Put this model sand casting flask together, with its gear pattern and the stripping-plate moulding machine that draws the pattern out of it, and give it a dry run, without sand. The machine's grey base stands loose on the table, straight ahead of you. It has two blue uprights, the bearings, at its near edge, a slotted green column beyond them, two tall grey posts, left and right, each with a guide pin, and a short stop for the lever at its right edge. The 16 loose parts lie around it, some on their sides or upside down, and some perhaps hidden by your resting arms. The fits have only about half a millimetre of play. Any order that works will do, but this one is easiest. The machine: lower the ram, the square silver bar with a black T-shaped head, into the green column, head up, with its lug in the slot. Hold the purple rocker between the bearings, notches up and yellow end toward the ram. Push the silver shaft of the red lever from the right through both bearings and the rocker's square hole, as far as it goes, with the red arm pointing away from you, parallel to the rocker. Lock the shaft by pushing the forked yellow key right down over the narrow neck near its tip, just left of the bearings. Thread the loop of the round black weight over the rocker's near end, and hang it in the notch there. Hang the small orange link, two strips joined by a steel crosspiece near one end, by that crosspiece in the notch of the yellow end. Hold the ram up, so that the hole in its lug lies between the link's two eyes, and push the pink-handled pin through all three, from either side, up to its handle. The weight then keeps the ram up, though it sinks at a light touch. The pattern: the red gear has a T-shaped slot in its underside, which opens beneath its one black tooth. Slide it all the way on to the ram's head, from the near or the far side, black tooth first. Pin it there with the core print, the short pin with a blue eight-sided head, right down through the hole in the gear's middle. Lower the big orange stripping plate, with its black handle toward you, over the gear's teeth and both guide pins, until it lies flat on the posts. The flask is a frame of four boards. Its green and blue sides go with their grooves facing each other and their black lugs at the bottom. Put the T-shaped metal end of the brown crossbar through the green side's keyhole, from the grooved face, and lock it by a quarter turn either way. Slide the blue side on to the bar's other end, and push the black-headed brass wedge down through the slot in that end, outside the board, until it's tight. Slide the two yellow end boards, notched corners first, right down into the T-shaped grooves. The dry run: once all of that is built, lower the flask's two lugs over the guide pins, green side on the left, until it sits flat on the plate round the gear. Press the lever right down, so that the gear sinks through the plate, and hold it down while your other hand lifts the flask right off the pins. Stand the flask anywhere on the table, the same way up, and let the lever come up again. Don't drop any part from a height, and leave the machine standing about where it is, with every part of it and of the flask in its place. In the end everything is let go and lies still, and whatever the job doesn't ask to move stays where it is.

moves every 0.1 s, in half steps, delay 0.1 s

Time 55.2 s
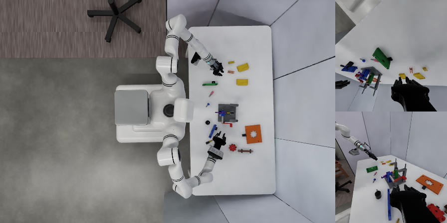C588 R597977227542547578588500453022e524902154 L599983328562571466534514593014e517888378

L530516551508448496500e555508484
L530518545508448490500
L518528537505452484500
L517530531505456480500
L516534535505460476500e439614439
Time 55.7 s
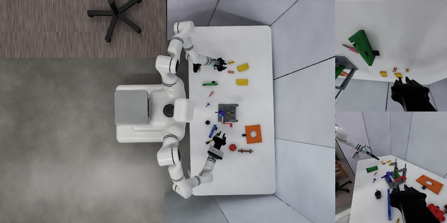C588 R597977227542547578588500453022e524902154 L606987341575566500494507600014e525894373

L519536527503466474500e437610425
L507540520511482484500
L510534506516498495500
L508516502510502496500
L504504496
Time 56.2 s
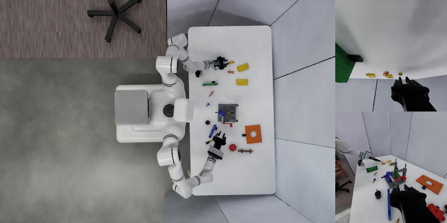C588 R597977227542547578588500453022e524902154 L610995348583553520477500597014e517913360

L500500496
hold
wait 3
L494498498510506502508
L490494496522512505508
L486484497540524508505
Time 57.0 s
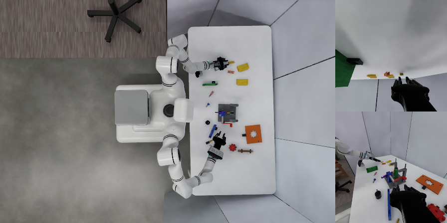C588 R597977227542547578588500453022e524902154 L609995347583552520482492598020e517913360

L486472497554532510500
L488464499562536511500e487488515
L490462498566538511500e481490515
L486466503565536513500
L486468501565538513500
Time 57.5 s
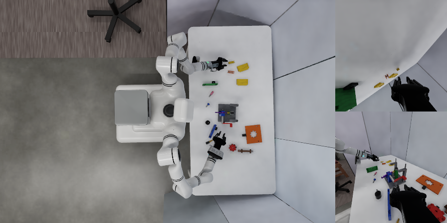C588 R597977227542547578588500453022e524902154 L606987345584550520514443581021e517910363

L492470502567538513500e489490512
L494474502567538513500e480498505
L490486500565536513500
L490492500567536513500
L496498500567536513500e488508493
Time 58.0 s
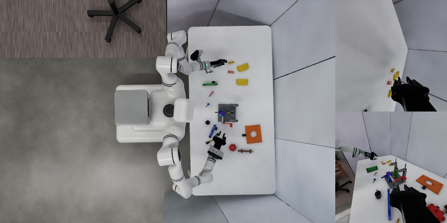C588 R597977227542547578588500453022e524902154 L603982345585548521544413521021e516908365

L498502500567536513500e476514491
L492516500565534513500
L494522496567534513500
L498524496569536513500e487522477
L502528494569536513500e475526475
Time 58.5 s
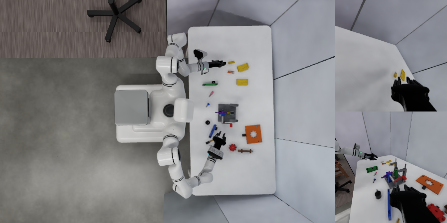C588 R597977227542547578588500453022e524902154 L602984345587545522549429450021e516911362

L494540500567532515500
L498542496567532515500
L506536496563532513500e489526467
L508532496559530513500e480526465
L500528500542518510500
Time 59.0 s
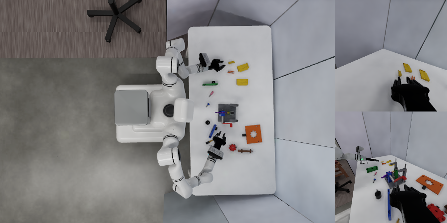C588 R597977227542547578588500453022e524902154 L603994345588542523530488405021e514917355

L502518496526512505500
L504506496514506503500
L502500498e490504496
Le490502500
hold
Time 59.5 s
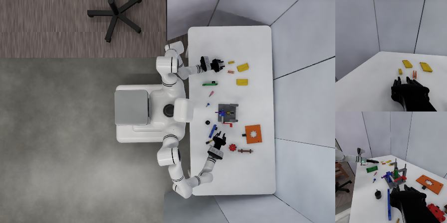C588 R597977227542547578588500453022e524902154 L603996345588541523526500403021e513919352

hold
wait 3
L518498503
L536496508500504500500
L549490512
L547490516
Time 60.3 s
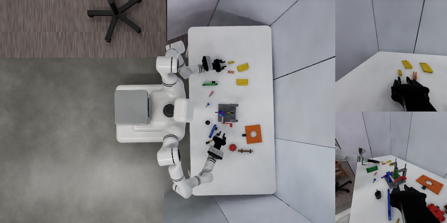C588 R597977227542547578588500453022e524902154 L607996345588542522524500403021e515919352

L541492512500502500500e510498500
L524496507e500500502
L514504509
L514510507
L520506503
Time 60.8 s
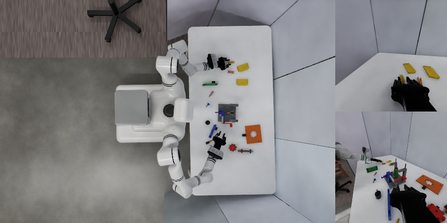C588 R597977227542547578588500453022e524902154 L615996348588542521523501403021e518918352

L518504501
L512502501
L508504498
L508508500
L508510500
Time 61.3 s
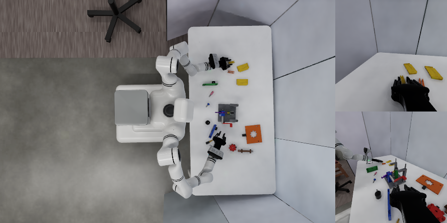C588 R597977227542547578588500453022e524902154 L617998349588542521523500403021e520919350

L508508498
L504504496
L502500496
hold
hold
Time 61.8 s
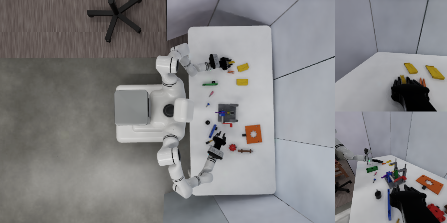C588 R597977227542547578588500453022e524902154 L618999349588542521523500403021e522920349

hold
hold
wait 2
L502500500500500500486
L502500500500500500486
L500500500500500500491
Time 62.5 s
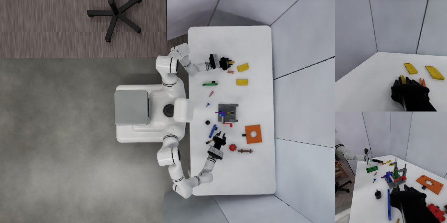C588 R597977227542547578588500453022e524902154 L618999348588542521523500403013e522920349

L500500500500500500494
L500500500500500500494
L500500500500500500495
L500482500
L500464502
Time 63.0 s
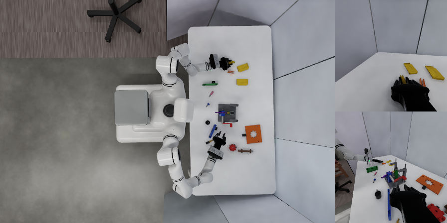C588 R597977227542547578588500453022e524902154 L618998348588542520523500403013e521919350

L496452502488496503490
L490450496476494509490
L484446463463490516490
L477446441455488520490
L474448415449484524490e499478524
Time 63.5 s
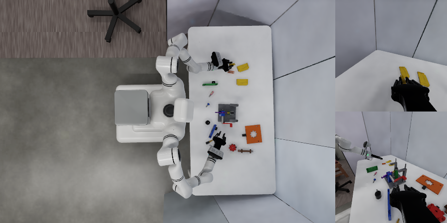C588 R597977227542547578588500453022e524902154 L616986340584553514528481406013e519912360

L470450407451480526490e516492505
L467456388449478528490
L469460384453478530490
L472462379455478530490
L468466372455476530490e555532430
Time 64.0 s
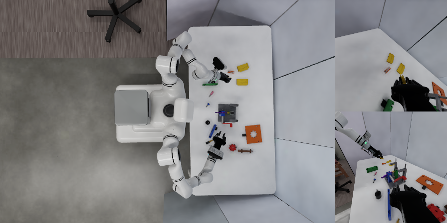C588 R597977227542547578588500453022e524902154 L608975314566575500553453429013e526911358

L468470372456472534490e556534410
L466474368458472536490
L468480370462472538490
L468486376464470540490
L473498387468470541490
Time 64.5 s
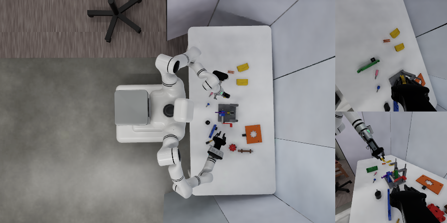C588 R597977227542547578588500453022e524902154 L601968283541590485584456467013e541916337

L477508397470470541490
L485520431478476533490e534480467
L494530458485482525490e528480497
L507530488493490512490
L508530498
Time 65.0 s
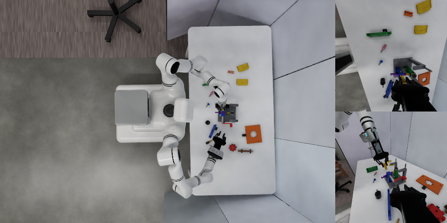C588 R597977227542547578588500453022e524902154 L597973265519594473598479495013e549914325

L504518502
L500508502e506494508
Le508492508
hold
hold
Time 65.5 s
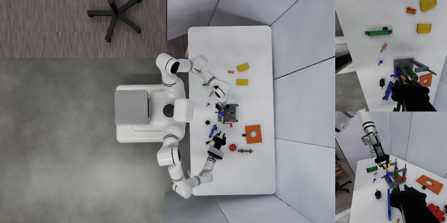C588 R597977227542547578588500453022e524902154 L597976265519594472598479496013e549913326

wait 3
L500498502502502498490
L502504500
L502510500e511488517
L500510500e513486521
L504506502
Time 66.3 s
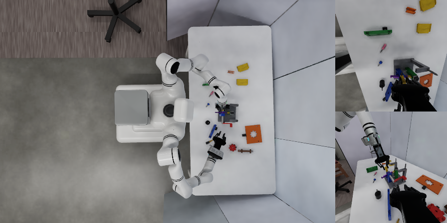C588 R597977227542547578588500453022e524902154 L597977265519594473598479495013e550912327

L504506502
L502508500
L502512500
L500510500e509490512
L500508500e511486515
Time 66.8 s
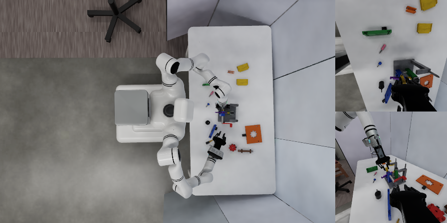C588 R597977227542547578588500453021e524902154 L598979265519594473598479495013e551911328

L502504502
hold
L500500500
hold
hold
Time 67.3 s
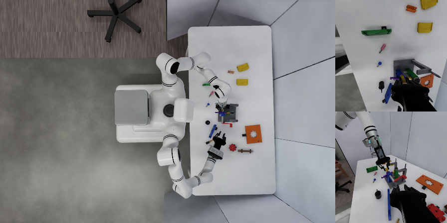C588 R597977227542547578588500453021e524902154 L598980265519594473598479495013e552910330

hold
L500500500500500500514
L500500500500500500509
L500500500500500500507
hold
hold
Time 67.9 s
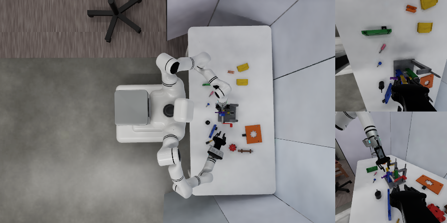C588 R597977227542547578588500453021e524902154 L598980265519594473598479495021e553910330

hold
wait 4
R484500505500502502519 L499492516
R467500513500504502519 L499482532
R435510517498512502512 L496478546500510496500
R415516518496520502500 L496476546498522490500
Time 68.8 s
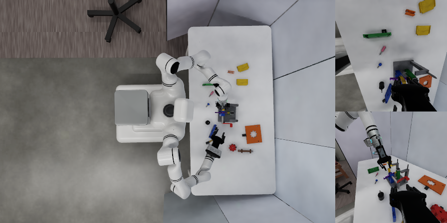C588 R591977231545546576586499450040e515903155 L598976269520594472597477491021e551908336

R397532521496528506500 L498466548497542480500
R397544521496536506500 L498456546497560472500
R421562528500536506500 L498452548500564466500
R452574532502534504500 L498452546498564462500
R487558525502522502500 L498460544500562458500
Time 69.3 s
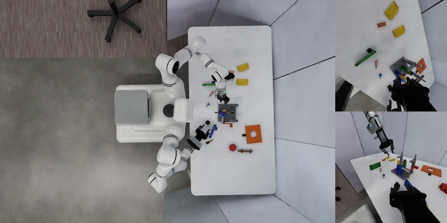C588 R571988236560550562572499431040e489908164 L597966278525588459574456449021e545904352

R503534524504512502500 L498466542502558458500
R510514508 L496476536502558456500
R502504504 L498482536502558452500
L494496536502554452500
L497504532504550452500
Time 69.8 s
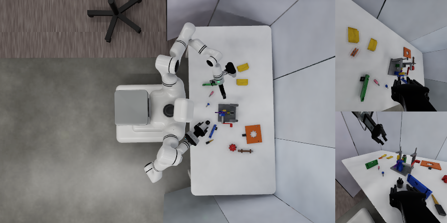C588 R570994240565550558566500425040e483914176 L596959286532576444508438422021e531899368

L497516530504544452500
L497524524504542452500
L495532520504538454500
L497532514502536456500
L500538510504534454500
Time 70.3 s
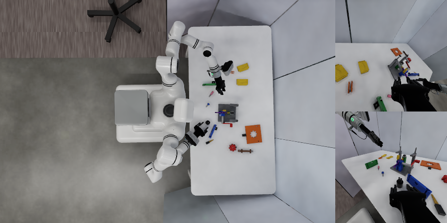C588 R570994239565550557566500425040e483914176 L596964292538563432446456428021e517903369

L500542506504534452500
L498546500504532452500
L500546496502530452500
L500536490502520464500
L505522484499512478500
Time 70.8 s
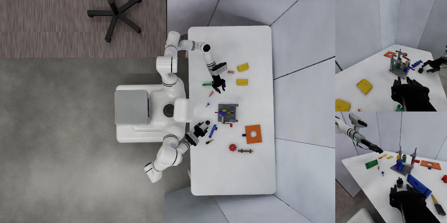C588 R570994239565550557566500425040e483914176 L596976294541550424414494449021e513914359

L505506488499508488500
L502498494
L502496498
hold
hold
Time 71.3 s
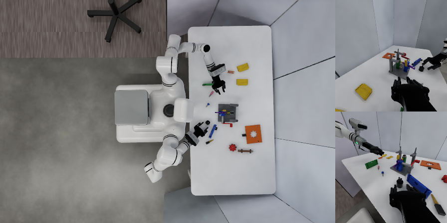C588 R570994239565550557566500425040e483914176 L597978293541547422412500453021e514917355

L500496498
hold
hold
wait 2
R510498510
R519496519
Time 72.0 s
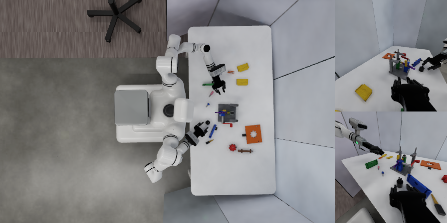C588 R571995239565551557566500425040e484915176 L597977293541547422412500453021e514917355

R517494521
R511502515
R508510510
R510510508
R510508508
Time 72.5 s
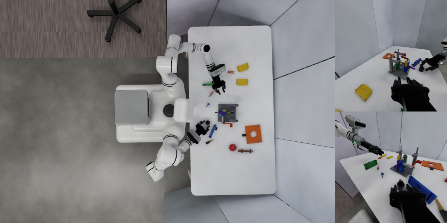C588 R574996242565551557566500425040e486916178 L597977293541547422412500453021e514917355

R508508508
R506510508
R506510506
R504504504
R504498504
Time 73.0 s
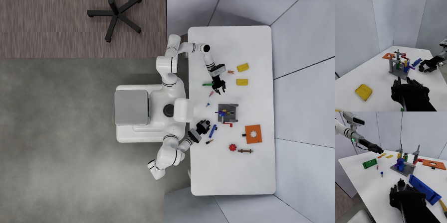C588 R575999243565551557566500425040e488918180 L597977293541547422412500453021e514917355

R502498502
hold
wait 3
R502498502500502498480
R502498502500502498480
R498502502500500500487
